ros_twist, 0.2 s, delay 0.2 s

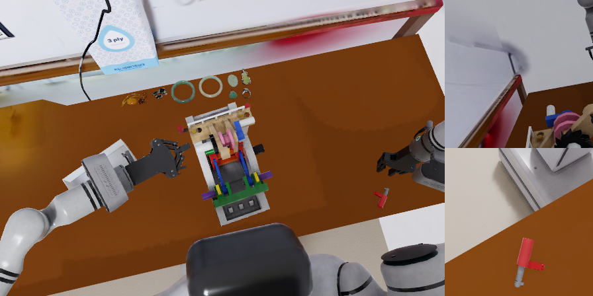R 193 -456 74, -10 16 -98, 51 86 9, 28. L 319 43 261, 33 -90 -29, -92 -25 -29, 0. Camera 118 7 975, 25 -6 -97, -22 -97 0

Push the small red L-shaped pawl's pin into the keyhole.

right_twist: {linear: {x: -0.020, y: -0.072, z: -0.067}, angular: {x: -0.13, y: 0.11, z: -0.37}}
right_gripper: {position: 0.027}
left_twist: {linear: {x: 0.000, y: 0.000, z: 0.000}, angular: {x: 0.00, y: 0.00, z: 0.00}}
left_gripper: {position: 0.000}
